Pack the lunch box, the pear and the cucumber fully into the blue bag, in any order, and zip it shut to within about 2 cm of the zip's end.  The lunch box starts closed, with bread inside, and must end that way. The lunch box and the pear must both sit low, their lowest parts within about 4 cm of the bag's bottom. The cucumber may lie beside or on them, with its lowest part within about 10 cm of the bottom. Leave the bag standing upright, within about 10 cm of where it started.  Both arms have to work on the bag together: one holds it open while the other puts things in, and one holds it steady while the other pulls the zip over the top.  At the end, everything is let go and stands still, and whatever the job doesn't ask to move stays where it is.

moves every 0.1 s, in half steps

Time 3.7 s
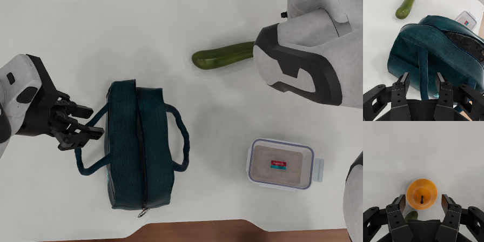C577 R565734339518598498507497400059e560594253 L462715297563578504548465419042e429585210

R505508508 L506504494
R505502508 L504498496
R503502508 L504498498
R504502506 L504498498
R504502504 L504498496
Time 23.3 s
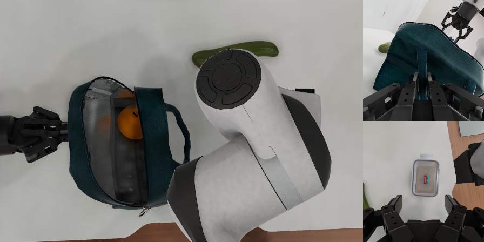C577 R539700284529596495488499401069e558592182 L452725296600504507508445417012e419611268

R579522492505502490500
R577528494505502492500
R577534494505502492500
R581540494505500492500
R570534497505500492500
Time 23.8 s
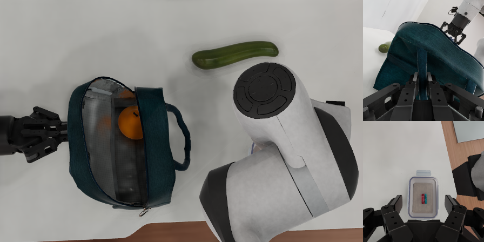C577 R552707281532594493485498401069e557593181 L452725296600504507508445417012e419611268

R562532497505500492500
R552528500505500492500
R546524501504498494500
R542522503502498494500
R536518503
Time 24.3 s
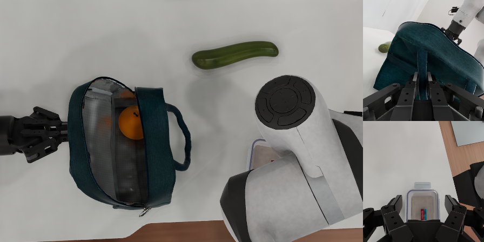C577 R560713279535593492483498401069e554593181 L452725296600504507508445417012e419611268

R530516506
R526514506
R523514508
R523516508502498496500e516488525
R523516508
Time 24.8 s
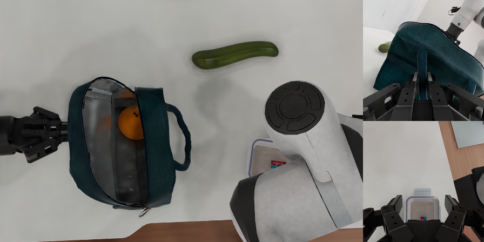C577 R564715278536593493483499401069e554593182 L452725296600504507508445417012e419611268

R515514507
R504514506
R495514508e518486531
R496512506e502488530
R500512504
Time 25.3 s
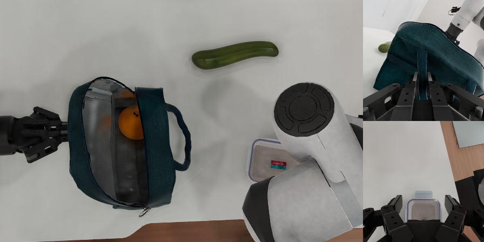C577 R566715278535593494484499401069e560592183 L452725296600504507508445417012e419611268

R500510504
R500510506e490490525
R496508504e484492521
R500504506
R502498506e481498507
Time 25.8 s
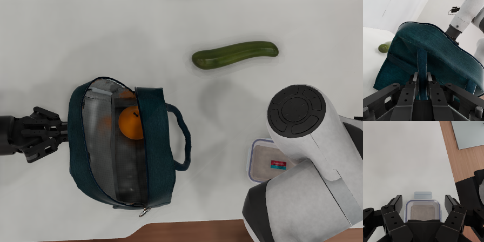C577 R566717278537593493484499401069e561591185 L452725296600504507508445417012e419611268

R501494508e482500501
R497492508e478500498
R498494506
hold
Re482502497
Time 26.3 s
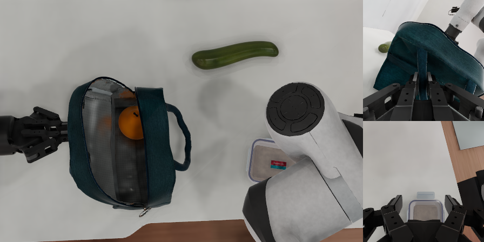C577 R566716279537593494484500401069e561591186 L452725296600504507508445417012e419611268

Re482502497
Re480502496
Re480502496
Re478502496
Re476502496
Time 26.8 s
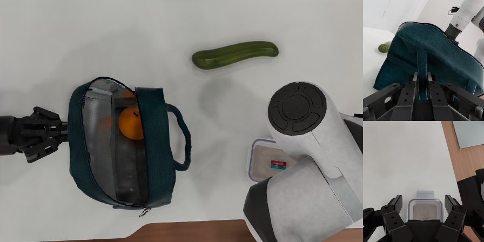C577 R565717279536593494484500401069e562591186 L452725296600504507508445417012e419611268

R502498498e474502496
R504498498e472502496
R504498498
hold
Re478502496
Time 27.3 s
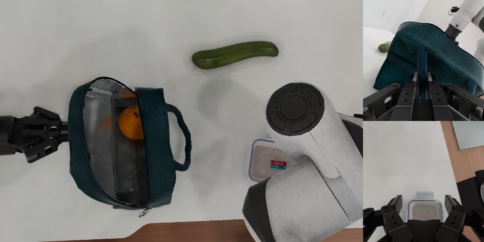C577 R566716279537593493484500401069e561591186 L452725296600504506508445417012e419611268

Re478502496
Re478502496
Re478502496
Re476502496
Re476502496
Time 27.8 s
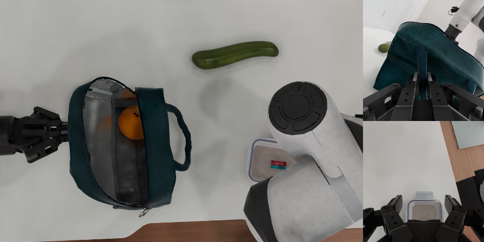C577 R565717279536593493483499401069e562591186 L452725296600504506508445417012e419611268

Re474502496
Re472502496
Re472502496
Re470502496
Re470502496
R516516497
R520522496
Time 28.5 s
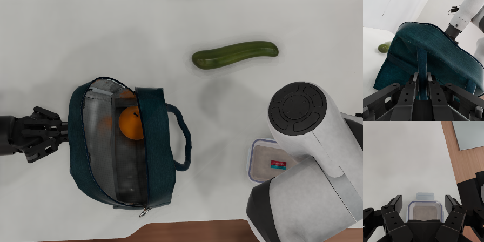C577 R567716279538592494485500401069e566591187 L452725296600504506508445417012e419611268

R523536490
R515546485
R511546485e625522548
R507552488e588516555
R502552494e546504556
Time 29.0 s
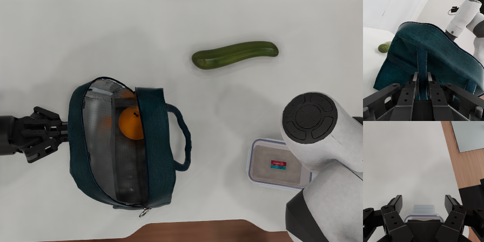C577 R573725277538592493484499401069e589593197 L452725296600504506508445417012e419611268

R496544498e512494547
R492544497e478480554
R490544499
R488546497
R488546495
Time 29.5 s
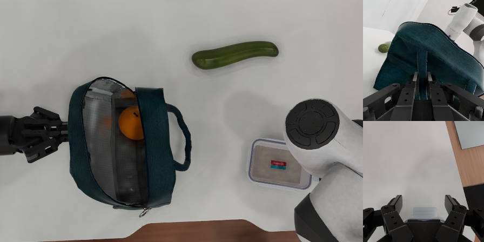C577 R573731277537593493483500401069e591593203 L452725296600504506508445417012e419611268

R488540495
R490530497
R488524501
R484522505
R479522506
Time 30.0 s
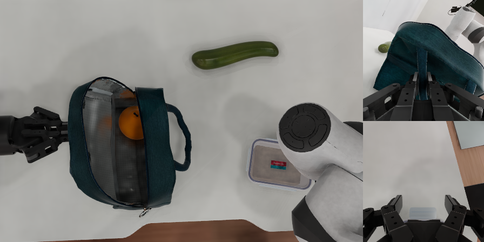C577 R572735277537593493484499401069e587590210 L452725296600504506508445417012e419611268

R480522504
R484520503
R488516503
R490512503
R490510503
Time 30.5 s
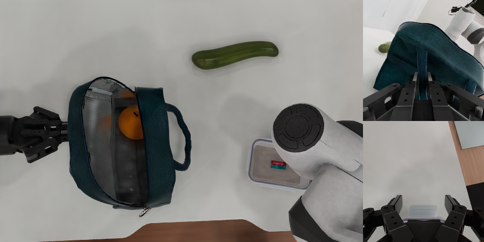C577 R572736277538592493484499401069e584589214 L452725296600504507508445417012e419611268

R490510501
R488510501
R490508499
R494506498
R496504498
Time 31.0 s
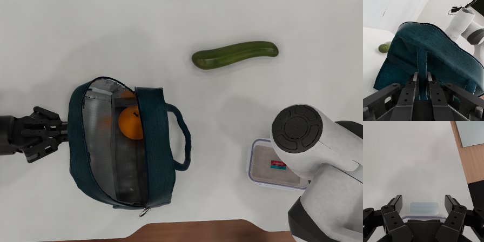C577 R570738277537593494484500401069e582588215 L452725296600504507508445417012e419611268

hold
hold
hold
hold
R498498500500500500460
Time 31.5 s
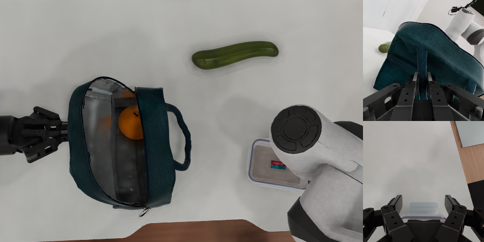C577 R570738277537593493484500401069e582588216 L452725296600504507508445417012e419611268

R498498500500500500460
R498498500500500500460
R498498500500500500460
R498498500500500500460
R498498500500500500460
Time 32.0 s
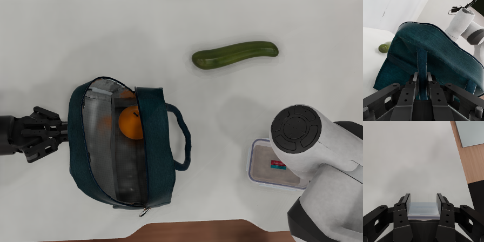C577 R570738277537593493484500401043e582588216 L452725296600504507508445417012e419611268

R498498500500500500460
hold
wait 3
R500468498
R498440498
R484404505498490506490
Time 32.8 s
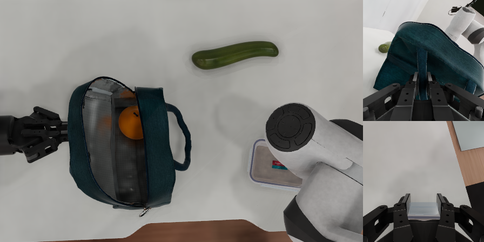C577 R571735277541591492484499401043e584589213 L452725296600504507508445417012e419611268

R467378512499480514490
R446360520498462522490
R430354521498450526490
R422352522498442526490
R416354522498438524490
